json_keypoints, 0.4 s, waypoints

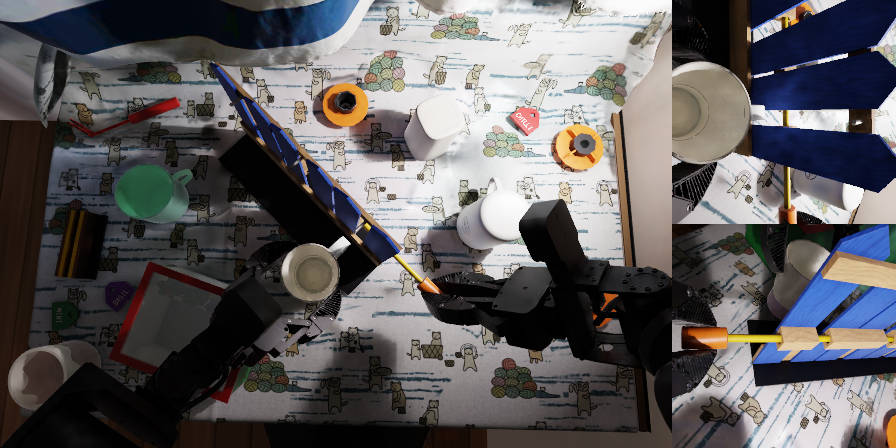R 149 -108 115, 7 63 -77, 64 -63 -45, 20. L 176 64 109, 52 -53 -67, -71 -70 0, 80. Camera 157 24 691, 15 2 -99, 2 -100 -1
{"right": {"points": [140.0, -183.8, 207.3, 136.1, -95.4, 123.8, 161.6, -120.5, 105.7]}, "left": {"points": [114.1, 127.7, 189.4, 140.6, 28.5, 109.6, 212.3, 98.9, 109.1]}}

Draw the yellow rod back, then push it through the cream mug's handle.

{"right": {"points": [132.9, -188.3, 207.4, 131.2, -102.8, 121.3, 154.0, -125.2, 105.9]}, "left": {"points": [114.0, 127.4, 189.2, 155.0, 42.5, 109.2, 197.6, 84.3, 109.0]}}
